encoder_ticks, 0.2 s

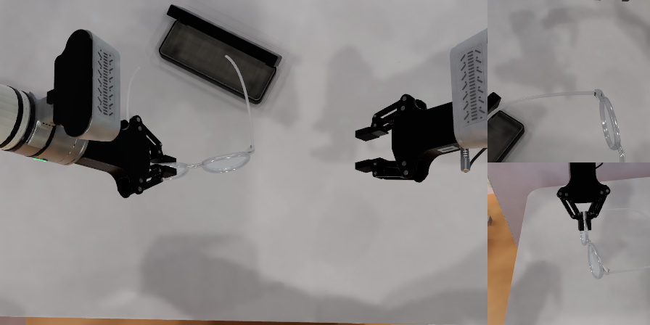R joints 33 92 -93 -85 -96 -91 124, 317 -90 199, -2 64 -77, 99 -8 -9, 30. L joints -32 -95 89 72 102 94 -109, 316 139 147, -7 -58 -81, -99 -3 10, 6. Camera 156 53 917, 21 -1 -98, -3 -100 0
2428,3091,995,1080,961,1016,3465,30,1683,967,3060,2867,3212,3122,813,6

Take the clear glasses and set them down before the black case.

2419,3081,1003,1087,975,1007,3449,30,1834,953,3040,2984,3254,3060,725,0
